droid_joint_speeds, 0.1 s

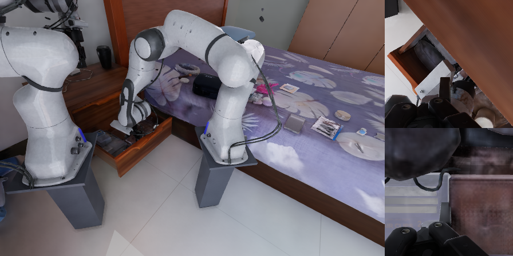R joints 49 78 0 -95 4 173 85, 360 103 53, 0 0 -100, 65 76 0, 68. L joints 9 14 -6 -124 -3 117 92, 463 313 486, -34 -8 -94, 94 0 -34, 66. Camera -524 7 895, 73 -24 -64, -22 -97 12

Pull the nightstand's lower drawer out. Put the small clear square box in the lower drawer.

[0.00, 0.00, 0.00, 0.00, 0.00, 0.00, 0.00, 0.07, 0.00, 0.00, 0.00, 0.00, 0.00, 0.00, 0.00, 0.26]
